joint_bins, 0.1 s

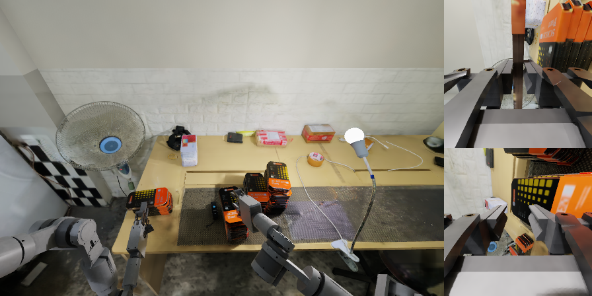R joints 111 -102 -123 -90 156 -63 -48, 570 -55 235, 75 27 -60, -58 -15 -80, 33. L joints 43 88 69 -64 -10 109 -90, 594 352 138, 99 13 -1, -1 -3 -100, 15. Torso joints 147. Base. Camera 103 0 920, 76 0 -65, 0 -100 0

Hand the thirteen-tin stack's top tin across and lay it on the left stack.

128 128 128 129 128 128 128 117 129 128 128 132 128 126 128 0 128 128 128 128
